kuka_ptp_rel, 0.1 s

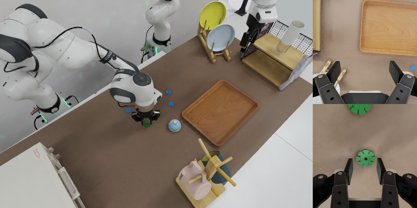R joints 21 14 14 -124 -6 138 -103, 457 -89 27, 0 0 -100, 60 80 0, 42. L joints -1 -1 -4 -100 -2 105 -6, 582 432 309, 9 -2 -100, 12 -99 3, 88. Camera 877 -376 957, -42 36 -83, 65 76 -1

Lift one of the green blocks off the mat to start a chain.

R: PTP_REL {A1 0.00, A2 0.08, A3 0.00, A4 -0.02, A5 -0.04, A6 0.09, A7 0.03}
R: GRIP(41.7)
